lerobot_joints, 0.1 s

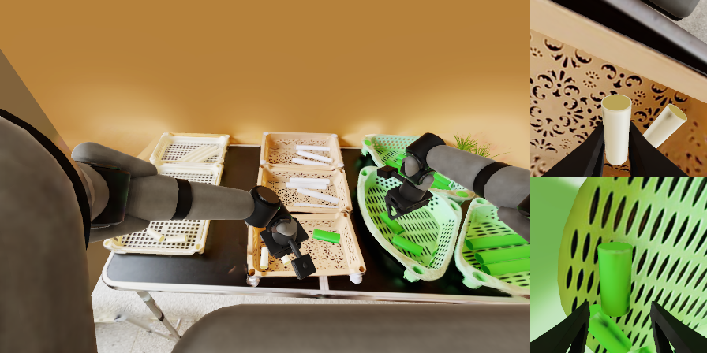R joints -38 31 -41 -59 19 64 -32, 517 -326 60, 0 -1 -100, 41 -91 0, 48. L joints -49 23 -88 -85 -39 3 -58, 401 14 41, 1 0 -100, -44 90 0, 18. Torso joints 635. Base. Camera 64 60 677, 70 0 -72, 0 -100 0
{"right_j1.pos": -38.5, "right_j2.pos": 30.7, "right_j3.pos": -40.6, "right_j4.pos": -58.5, "right_j5.pos": 18.7, "right_j6.pos": 64.2, "right_j7.pos": -32.0, "right_grip.pos": 53, "left_j1.pos": -48.8, "left_j2.pos": 23.3, "left_j3.pos": -87.6, "left_j4.pos": -85.4, "left_j5.pos": -39.2, "left_j6.pos": 3.0, "left_j7.pos": -57.8, "left_grip.pos": 20, "t1.pos": 634.9, "forward.pos": 0.0, "left.pos": 0.0, "turn_left.pos": 0.0}

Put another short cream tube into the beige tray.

{"right_j1.pos": -37.5, "right_j2.pos": 28.1, "right_j3.pos": -39.2, "right_j4.pos": -54.1, "right_j5.pos": 15.6, "right_j6.pos": 61.5, "right_j7.pos": -32.6, "right_grip.pos": 54, "left_j1.pos": -47.1, "left_j2.pos": 22.0, "left_j3.pos": -87.6, "left_j4.pos": -82.5, "left_j5.pos": -40.4, "left_j6.pos": 2.1, "left_j7.pos": -56.8, "left_grip.pos": 13, "t1.pos": 634.9, "forward.pos": 0.0, "left.pos": 0.0, "turn_left.pos": 0.0}
